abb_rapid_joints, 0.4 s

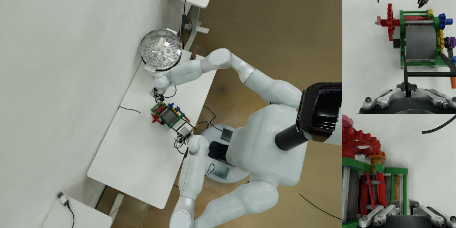R joints 21 69 -85 52 57 -37 -40, 630 -107 62, 10 24 -96, 90 -43 -1, 18. L joints -22 -45 77 -126 -129 21 -62, 402 61 175, 39 -18 -90, -43 -90 -1, 6. Camera 390 213 1336, 9 -21 -97, -93 -37 0
T_ROB_R: MoveAbsJ [21.1,68.9,-84.6,52.0,57.4,-36.6,-40.0], vmax, fine, tool0;
T_ROB_R: g_MoveTo 17.7;
T_ROB_L: MoveAbsJ [-22.5,-44.8,76.7,-125.7,-128.5,20.7,-62.2], vmax, fine, tool0;
T_ROB_L: g_MoveTo 5.7;

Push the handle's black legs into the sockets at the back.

T_ROB_R: MoveAbsJ [19.8,71.5,-85.3,48.4,57.2,-35.9,-40.5], vmax, fine, tool0;
T_ROB_R: g_MoveTo 16.5;
T_ROB_L: g_MoveTo 0.0;
